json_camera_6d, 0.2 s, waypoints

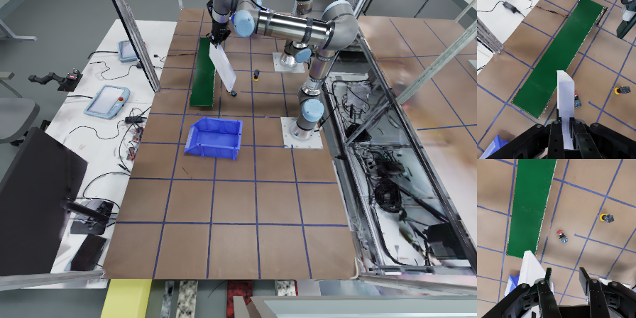R -80 -768 1072, 3 65 76, 95 -25 18, 45. L -114 -612 1018, -19 16 97, 85 -46 25, 13. Camera 1019, 4 -48 -88
{"right": {"position": [-0.080, -0.768, 1.072], "rotation": [-0.304, -0.717, 0.627, 0.952, -0.251, 0.175], "gripper": 0.045}, "left": {"position": [-0.114, -0.612, 1.018], "rotation": [-0.486, -0.873, 0.048, 0.853, -0.461, 0.245], "gripper": 0.013}}

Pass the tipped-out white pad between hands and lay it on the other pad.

{"right": {"position": [-0.080, -0.768, 1.072], "rotation": [-0.304, -0.717, 0.627, 0.952, -0.249, 0.176], "gripper": 0.045}, "left": {"position": [-0.056, -0.691, 1.040], "rotation": [-0.263, -0.965, 0.011, 0.949, -0.257, 0.180], "gripper": 0.000}}
